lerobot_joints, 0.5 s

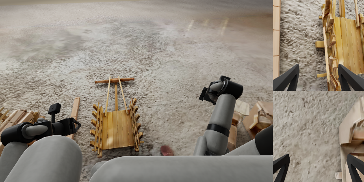R joints 6 -11 24 -118 -1 77 10, 517 -345 222, 47 -29 -83, -53 -85 0, 89. L joints 35 38 40 -128 60 68 -8, 384 356 190, 55 -25 -79, 12 -92 37, 59. Torso joints 34. Base. Camera 64 60 770, 69 -1 -72, -1 -100 0
{"right_j1.pos": 6.0, "right_j2.pos": -10.7, "right_j3.pos": 23.7, "right_j4.pos": -118.4, "right_j5.pos": -1.2, "right_j6.pos": 76.9, "right_j7.pos": 10.4, "right_grip.pos": 98, "left_j1.pos": 34.7, "left_j2.pos": 38.0, "left_j3.pos": 39.6, "left_j4.pos": -127.7, "left_j5.pos": 60.5, "left_j6.pos": 68.3, "left_j7.pos": -7.7, "left_grip.pos": 66, "t1.pos": 33.9, "forward.pos": 0.0, "left.pos": 0.0, "turn_left.pos": 0.0}

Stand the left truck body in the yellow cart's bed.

{"right_j1.pos": 18.9, "right_j2.pos": -4.3, "right_j3.pos": 31.1, "right_j4.pos": -131.7, "right_j5.pos": -4.7, "right_j6.pos": 78.7, "right_j7.pos": -5.6, "right_grip.pos": 100, "left_j1.pos": 28.6, "left_j2.pos": 43.6, "left_j3.pos": 37.6, "left_j4.pos": -120.2, "left_j5.pos": 60.1, "left_j6.pos": 68.6, "left_j7.pos": -12.3, "left_grip.pos": 67, "t1.pos": 33.9, "forward.pos": 0.0, "left.pos": 0.0, "turn_left.pos": 0.0}
